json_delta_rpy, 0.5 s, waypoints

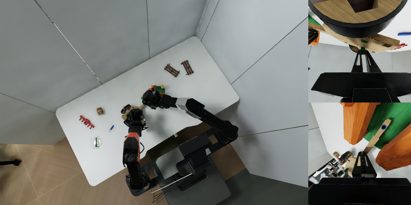R 428 61 49, 36 40 -84, -66 -53 -54, 0. L 403 191 88, 64 12 -76, -28 96 -8, 11. Camera 119 148 1462, 20 -10 -98, -46 -89 0

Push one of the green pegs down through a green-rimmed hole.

{"right": {"position": {"x": -1.1, "y": -1.6, "z": -2.1}, "rotation": {"roll": -0.3, "pitch": 0.4, "yaw": 0.1}}, "left": {"position": {"x": 0.5, "y": -0.4, "z": 0.7}, "rotation": {"roll": 0.0, "pitch": 0.1, "yaw": 0.1}, "grip": 0.27}}
